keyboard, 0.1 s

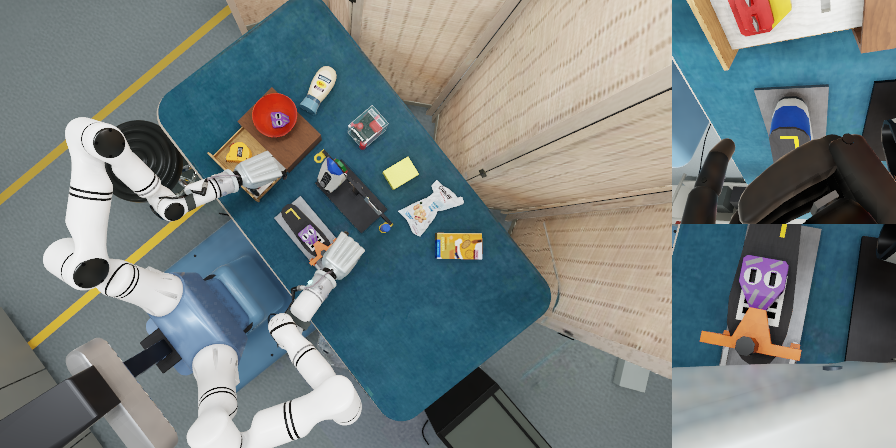R -5 1071 -28, -33 91 25, 63 2 78, 35, tips -31 76 136, -35 126 135, -30 80 72, -46 83 66, -64 89 60. L -202 1079 157, 21 87 -45, 84 8 54, 82, tips 36 54 139, 38 149 136, 32 81 71, 49 85 65, 65 90 57. Camera 1235, -1 100 4, 100 1 0

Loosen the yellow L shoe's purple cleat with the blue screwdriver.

R> d19 r10 w6 k1 l1 z9 L> z6
